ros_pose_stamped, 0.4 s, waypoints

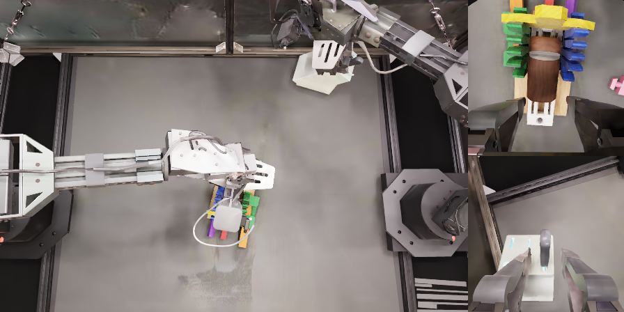R 320 -259 151, -13 -48 -87, -95 30 -2, 34. L 73 -15 92, -6 2 -100, 15 99 1, 49. Camera -3 0 769, 18 -2 -98, 0 -100 2
right_pose: {position: {x: 0.3198, y: -0.2594, z: 0.1505}, orientation: {x: 0.568, y: -0.782, z: 0.161, w: 0.201}}
right_gripper: {position: 0.0336}
left_pose: {position: {x: 0.0734, y: -0.0150, z: 0.0918}, orientation: {x: -0.075, y: -0.997, z: -0.008, w: 0.033}}
left_gripper: {position: 0.0486}

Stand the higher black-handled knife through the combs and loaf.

right_pose: {position: {x: 0.3199, y: -0.2636, z: 0.1544}, orientation: {x: 0.563, y: -0.786, z: 0.160, w: 0.197}}
right_gripper: {position: 0.0338}
left_pose: {position: {x: 0.0943, y: 0.0135, z: 0.1109}, orientation: {x: 0.261, y: -0.961, z: 0.021, w: 0.089}}
left_gripper: {position: 0.0493}
